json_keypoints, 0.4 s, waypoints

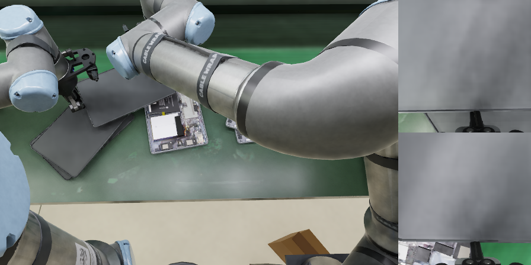R 609 74 51, 0 -1 -100, 89 46 -1, 0. L 482 321 54, 0 0 -100, -89 -46 0, 0. Camera 80 -4 747, 41 -2 -91, -2 -100 1
{"right": {"points": [609.9, 75.0, 171.3, 600.5, 69.2, 51.4, 618.3, 78.3, 51.2]}, "left": {"points": [482.3, 320.8, 173.6, 473.1, 316.6, 53.7, 490.9, 325.7, 53.6]}}

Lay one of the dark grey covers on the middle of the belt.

{"right": {"points": [626.8, 48.2, 174.5, 617.2, 44.2, 54.5, 635.4, 52.4, 54.5]}, "left": {"points": [514.2, 298.5, 174.0, 505.0, 294.4, 54.0, 523.2, 303.3, 54.0]}}
